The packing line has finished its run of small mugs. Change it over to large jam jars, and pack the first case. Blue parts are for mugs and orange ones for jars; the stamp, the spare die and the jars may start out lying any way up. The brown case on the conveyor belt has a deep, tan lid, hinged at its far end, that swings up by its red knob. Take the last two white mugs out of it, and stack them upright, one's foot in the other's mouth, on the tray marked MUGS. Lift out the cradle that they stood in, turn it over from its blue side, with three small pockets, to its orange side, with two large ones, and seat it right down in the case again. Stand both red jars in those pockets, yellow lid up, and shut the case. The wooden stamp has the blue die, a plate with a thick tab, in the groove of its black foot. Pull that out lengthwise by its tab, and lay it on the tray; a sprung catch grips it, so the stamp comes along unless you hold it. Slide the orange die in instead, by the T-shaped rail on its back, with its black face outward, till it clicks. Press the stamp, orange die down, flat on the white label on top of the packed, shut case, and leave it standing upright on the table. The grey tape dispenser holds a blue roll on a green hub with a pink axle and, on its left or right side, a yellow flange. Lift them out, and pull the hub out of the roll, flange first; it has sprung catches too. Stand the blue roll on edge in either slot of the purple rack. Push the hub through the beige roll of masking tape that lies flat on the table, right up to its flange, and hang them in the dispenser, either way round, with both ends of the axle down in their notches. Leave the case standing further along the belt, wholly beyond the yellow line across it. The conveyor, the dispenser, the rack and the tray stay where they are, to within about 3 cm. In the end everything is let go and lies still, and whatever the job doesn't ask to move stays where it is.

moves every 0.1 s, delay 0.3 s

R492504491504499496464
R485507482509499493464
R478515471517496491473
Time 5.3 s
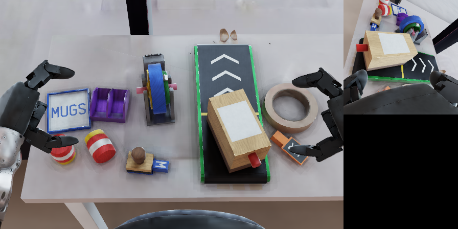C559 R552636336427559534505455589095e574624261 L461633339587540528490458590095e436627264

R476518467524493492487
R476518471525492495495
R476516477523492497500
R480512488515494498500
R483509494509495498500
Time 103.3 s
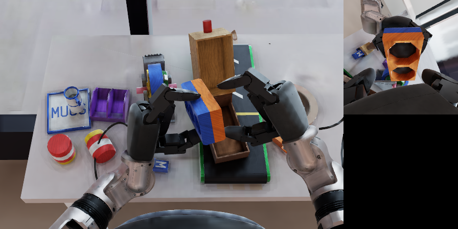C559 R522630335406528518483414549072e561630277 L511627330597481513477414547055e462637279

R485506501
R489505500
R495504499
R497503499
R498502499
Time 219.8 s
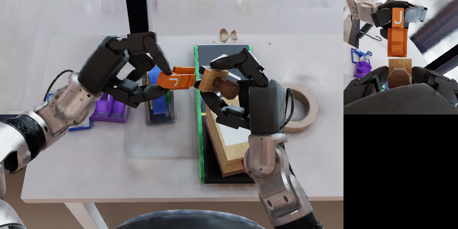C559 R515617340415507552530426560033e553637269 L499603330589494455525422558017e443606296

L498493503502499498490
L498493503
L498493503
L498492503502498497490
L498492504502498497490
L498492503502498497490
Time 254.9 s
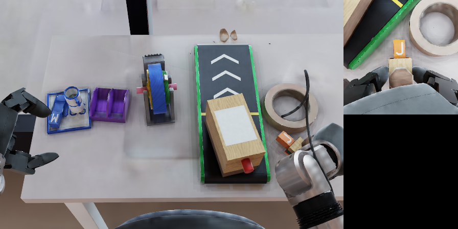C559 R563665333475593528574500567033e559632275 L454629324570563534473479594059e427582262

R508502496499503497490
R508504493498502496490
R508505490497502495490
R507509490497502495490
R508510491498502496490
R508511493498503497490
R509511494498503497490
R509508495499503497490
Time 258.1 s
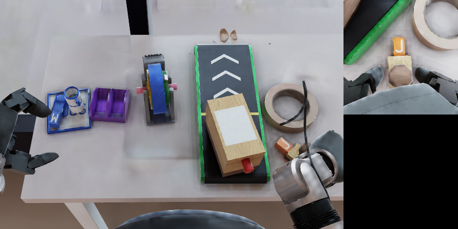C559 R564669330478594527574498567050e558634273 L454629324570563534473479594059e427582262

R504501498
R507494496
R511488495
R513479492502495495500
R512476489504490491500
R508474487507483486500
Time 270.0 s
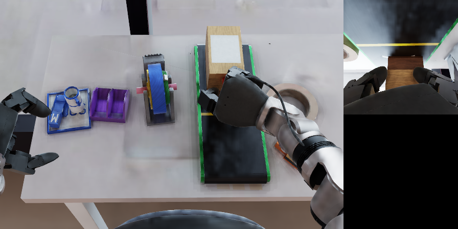C559 R530656360499564577400498500040e558618294 L454629324570563534473479594059e427582262

R525504485490523504500
R535505491487530506500
R540504494487531507500
R541502496486530509500
R540501497487529510500
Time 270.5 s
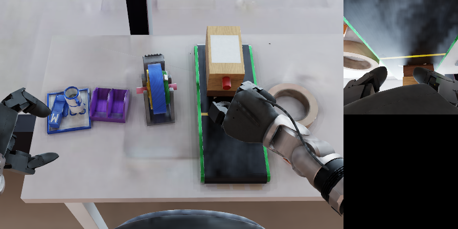C559 R537658351513571569402499519040e567618286 L454629324570563534473479594059e427582262

R540500498487528511500
R540502498486528512500
R538502499486527512500
R536504498485526512500
R528504499488521510500
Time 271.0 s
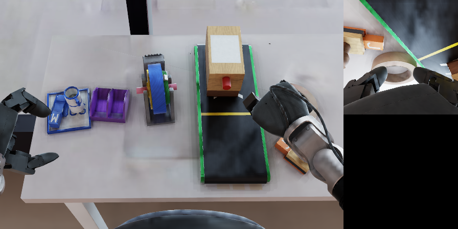C559 R553659349527586544420495559040e571618281 L454629324570563534473479594059e427582262

R522503500490518509500
R513503500493512506500
R508504500495508504500
R504503500498504502500
R503501500
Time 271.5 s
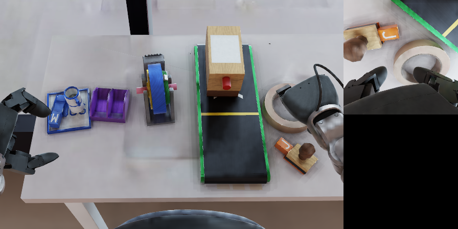C559 R565660348524595519444497583040e572617282 L454629324570563534473479594059e427582262

R502500500
hold
R502500500
hold
hold
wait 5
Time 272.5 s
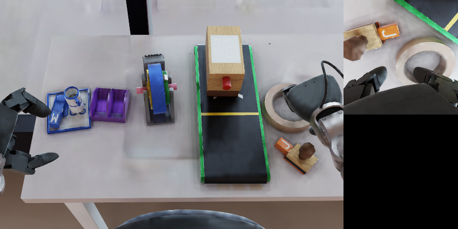C559 R566661348522596515448498586040e571617283 L454629324570563534473479594059e427582262

hold
R502511499
R504521500
R506522501
R507518502
R505511501
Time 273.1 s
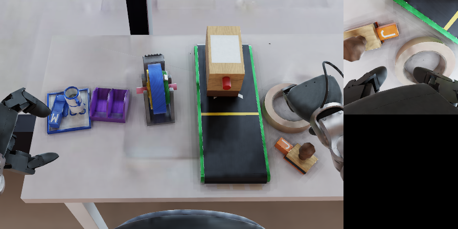C559 R566663349520597515449497586040e570617283 L454629324570563534473479594059e427582262

R503507501
R502504500
R500502500
hold
hold
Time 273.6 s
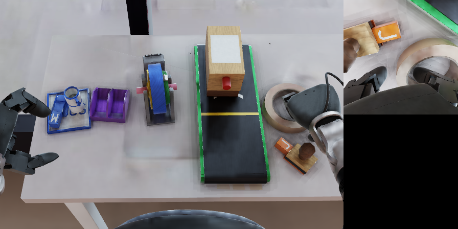C559 R568669349521597515450497586040e567619285 L454629324570563534473479594059e427582262

hold
R499500501500499499462
R499500501500499499462
R500499501500500499475
R500500500500500499486
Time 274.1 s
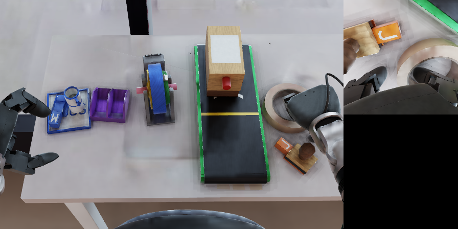C559 R568669349521597515449498586034e567619286 L454629324570563534473479594059e427582262

R500500500500500499486
R500500500500500500486
hold
hold
hold
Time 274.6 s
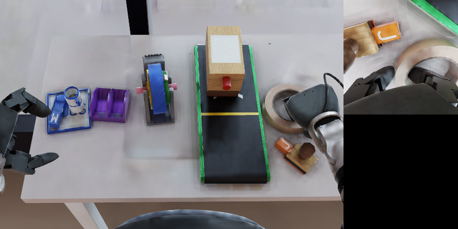C559 R568669349522597515449498586017e567619286 L454629324570563534473479594059e427582262

hold
R500490500499500502490
R500480499498499503490
R499467496497498510490
R497461492495497515490
R491452484490496523490
R484445478486495528490
R474445473481496530490
R464449471479496530490
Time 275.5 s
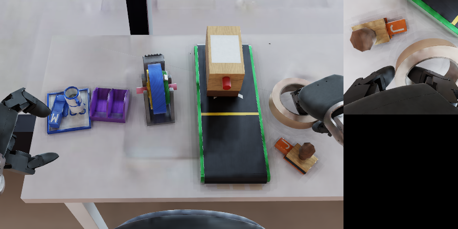C559 R569659346512599509447499585017e573614283 L454629324570563534473479594059e427582262

R453460470475498529490
R449469471472500526490
R442480474470503524490
R438488476469505521490
R436499479469507518490
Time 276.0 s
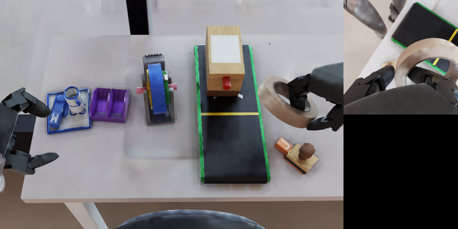C559 R556639334473593477444504583017e577608280 L454629324570563534473479594059e427582262

R437506481469509515490
R439514484470511513490
R441519486470512512490
R450523490472512510490
R457524493475512508490
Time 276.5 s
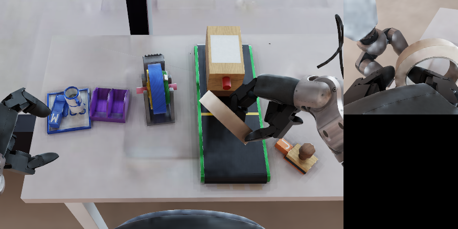C559 R528637326444563446447524582017e571614285 L454629324570563534473479594059e427582262

R471522497480511505490
R479520498484509505490
R489514499489506504490
R495510499492504503490
R498504499496502502490
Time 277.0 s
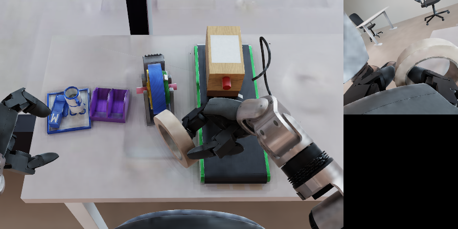C559 R507647323427531439455546577017e558623290 L454629324570563534473479594059e427582262

R497501499
R497499499
R497498499
R497497499
R497497499
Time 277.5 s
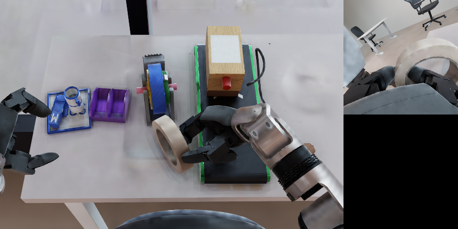C559 R506651323423525441459552575017e555624290 L454629324570563534473479594059e427582262

R497497499
R497497499
R497497499
R498498499
R499499499
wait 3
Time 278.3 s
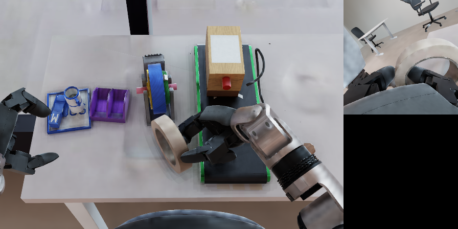C559 R506650323423524441458551575017e555624290 L454629324570563534473479594059e427582262

hold
R498502498
R498504498
R498506499
R500508500
R500507500
R501505500
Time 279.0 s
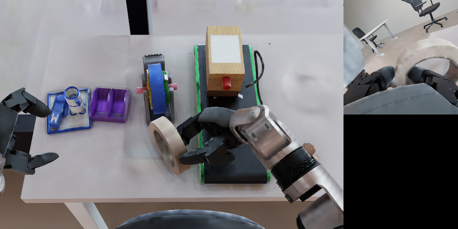C559 R505651323423523440457551575017e555625289 L454629324570563534473479594059e427582262

R501503499
R501503499
R501503499
R501503500
R501503500
R501503499
R500502499
R500502499
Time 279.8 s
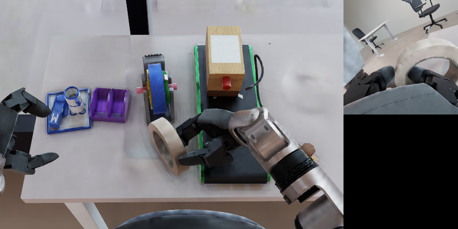C559 R505652323423522441457551575017e554625289 L454629324570563534473479594059e427582262

R501502499
R501502500
R501502500
R501503500500500499530 L505505511500500500535
R501503500500500499530 L511509522500500500535
R501502500500500499525 L516514539500503504528
